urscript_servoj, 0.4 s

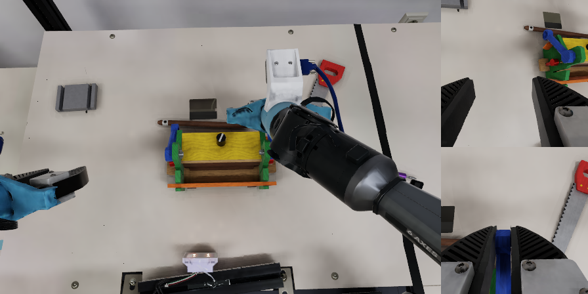R joints 34 92 -57 -39 34 64, 373 -133 101, 60 -2 -80, -2 -100 1, 14. L joints -2 52 -40 -24 52 9, 231 204 164, 51 -33 -79, -9 -94 33, 60. Camera 105 -31 619, 34 -1 -94, -3 -100 0
servoj([0.5852, 1.6041, -0.9874, -0.6865, 0.6000, 1.1084]) # right
rq_move(218) # right
servoj([-0.0320, 0.9039, -0.6905, -0.4155, 0.9051, 0.1576]) # left
rq_move(94) # left

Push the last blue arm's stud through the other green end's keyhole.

servoj([0.4688, 1.7520, -1.2100, -0.2359, 0.8089, 0.6373]) # right
rq_move(255) # right
rq_move(93) # left
